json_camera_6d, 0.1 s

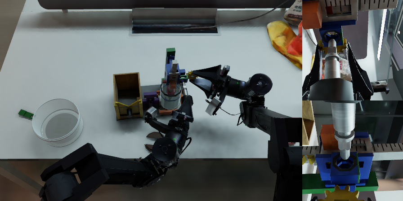R 136 -74 837, -96 -28 9, 7 -51 -86, 39. L 104 8 786, 33 -86 39, 3 -41 -91, 33. Camera 852, 0 -51 -86
{"right": {"position": [0.136, -0.074, 0.837], "rotation": [-0.284, 0.814, -0.507, 0.065, -0.511, -0.857], "gripper": 0.039}, "left": {"position": [0.104, 0.008, 0.786], "rotation": [-0.943, -0.315, 0.106, 0.034, -0.407, -0.913], "gripper": 0.033}}

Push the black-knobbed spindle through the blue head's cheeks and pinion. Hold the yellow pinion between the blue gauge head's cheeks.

{"right": {"position": [0.136, -0.073, 0.833], "rotation": [-0.285, 0.822, -0.493, 0.062, -0.497, -0.865], "gripper": 0.000}, "left": {"position": [0.104, 0.008, 0.786], "rotation": [-0.943, -0.316, 0.106, 0.034, -0.406, -0.913], "gripper": 0.000}}
